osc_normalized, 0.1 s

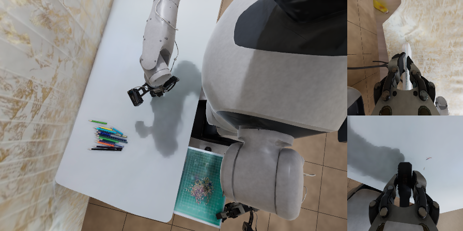R 296 -11 72, 9 4 -100, 64 -77 3, 36. L -91 499 12, 82 56 -12, 15 -1 99, 2. Camera 170 210 851, 3 -15 -99, -98 -18 0

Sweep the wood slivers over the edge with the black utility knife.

[0.040, -0.057, -0.013, 0.020, -0.036, -0.075, 1.00, 0.000, 0.000, 0.000, 0.000, 0.000, 0.000, 1.00]
